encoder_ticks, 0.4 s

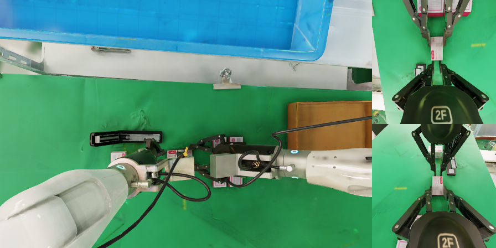R joints 83 -61 -76 21 -46 -77 -33, 372 -73 17, -1 76 -65, 100 1 1, 36. L joints -103 75 91 -76 100 67 -61, 372 -5 16, 1 -27 -96, -100 -2 0, 15. Camera 467 -11 679, -1 -9 -100, -2 -100 9
2996,1354,1187,2285,1529,1173,1672,36,881,2906,3079,1186,3191,2814,1351,15

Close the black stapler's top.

2996,1354,1187,2285,1529,1173,1672,48,866,2887,3076,1163,3181,2827,1348,14
